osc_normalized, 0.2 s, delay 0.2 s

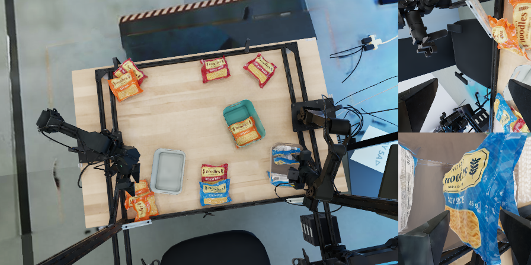R -200 -348 89, 54 18 -83, 84 -18 51, 55. L -205 324 232, -81 -15 -57, 59 -10 -80, 79. Camera -209 74 1448, 15 -2 -99, -15 -99 0

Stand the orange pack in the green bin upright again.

[0.006, 0.007, 0.195, 0.113, 0.193, 0.097, -0.53, 0.000, 0.000, 0.000, 0.000, 0.000, 0.000, -1.00]
